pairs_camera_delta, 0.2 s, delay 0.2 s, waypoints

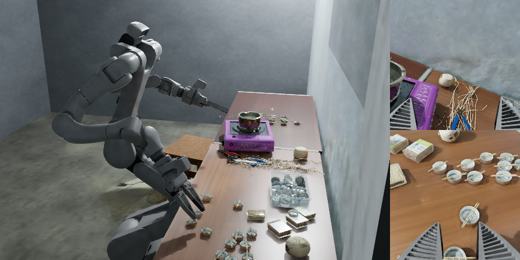R 9 303 1506, 58 81 -6, -49 29 -82, 52. L 162 -100 2086, 92 39 -5, -7 2 -100, 119. Base. Camera 866, 0 -94 -34

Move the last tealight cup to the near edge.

R: position x=+0 y=+2 z=-6 rotation rx=+0.3 ry=+1.2 rz=+0.3 grip=+1 | L: position x=+0 y=+0 z=+0 | base forward=+0 left=+0 turn_left=+0.0
